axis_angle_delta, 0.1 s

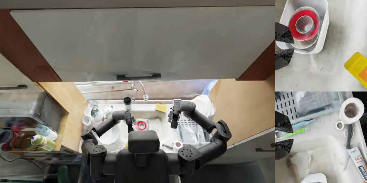R 376 -280 290, -2 -6 -100, 23 97 -7, 16. L 404 72 152, 10 -15 -98, -16 97 -17, 13. Camera -87 10 1509, 54 1 -84, 0 -100 -1

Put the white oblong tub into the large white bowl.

right position: 0.0 0.0 0.0; gripper: 1.7
left position: 0.5 0.8 0.2; rotation: 0.28 -0.20 -0.94 5.3; gripper: 1.4
